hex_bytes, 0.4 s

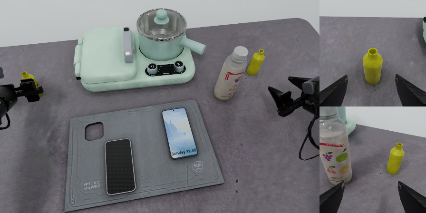R 330 482 408, -41 36 84, 89 -5 45, 70. L -392 498 417, -17 51 84, 98 0 19, 61. Camera 607, 0 82 57, 100 0 0

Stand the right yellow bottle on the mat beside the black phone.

81D9D8A1B9477007C637A8117F080481280C8004B7
